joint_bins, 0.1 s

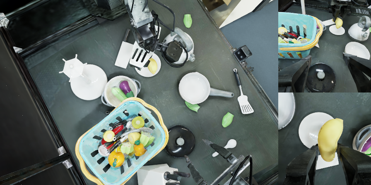R joints -5 -6 38 0 47 -40, 24 -150 76, 1 17 -99, 82 57 11, 30. L joints 9 -43 74 -4 -12 -2, 54 175 173, 16 -93 -34, -97 -21 12, 59. Camera 162 39 759, -9 -15 -99, -86 50 0

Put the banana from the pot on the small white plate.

128 130 130 128 124 128 0 128 128 128 128 128 128 255
